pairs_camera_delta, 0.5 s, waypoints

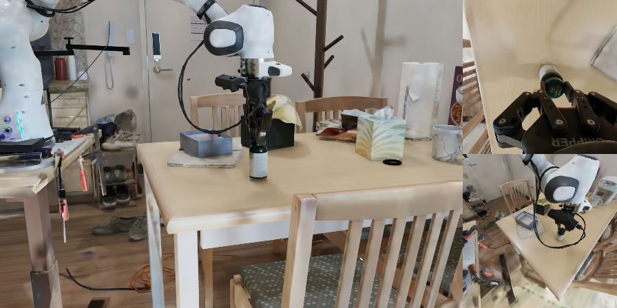R 70 -40 1206, 2 97 26, -35 -23 91, 40. Camera 382, 0 -97 -25

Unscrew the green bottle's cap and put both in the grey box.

position x=-31 y=-85 z=+29 rotation rx=+0.2 ry=+0.9 rz=+1.0 grip=-40
